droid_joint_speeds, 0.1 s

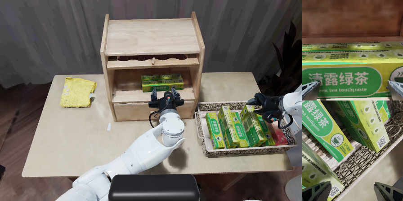R joints -56 -22 60 -68 -45 -59 37, 503 -456 156, 44 29 -85, 44 75 49, 45. L joints 60 -91 -33 -80 -35 14 63, 572 -61 190, 97 7 -21, 7 -100 -1, 70. Camera 1 3 910, 58 -1 -81, -1 -100 0

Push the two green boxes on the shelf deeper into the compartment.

[2.16, 0.08, -2.23, 0.06, -1.28, 0.00, -1.38, 0.45, 0.19, 0.09, 0.08, -0.34, 0.05, 0.06, 0.19, 0.15]
